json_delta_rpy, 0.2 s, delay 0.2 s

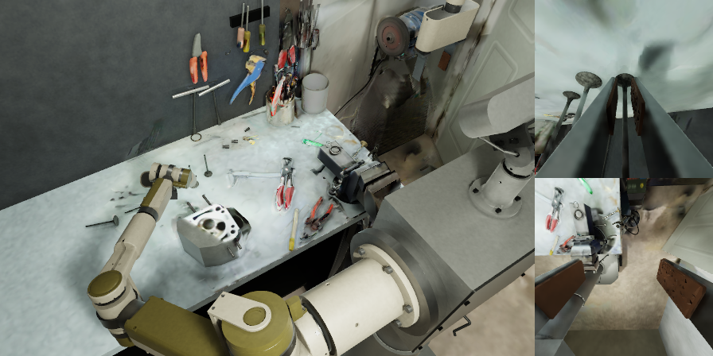R 425 -380 418, -3 1 -100, -2 -100 -1, 84. L 721 301 31, 48 -23 -85, 44 90 0, 14. Camera -121 442 1069, 54 -31 -78, -50 -86 0

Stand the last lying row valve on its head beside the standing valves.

{"left": {"position": {"x": -10.2, "y": 13.1, "z": 7.9}, "rotation": {"roll": -2.0, "pitch": 3.0, "yaw": 7.0}, "grip": 0.32}}
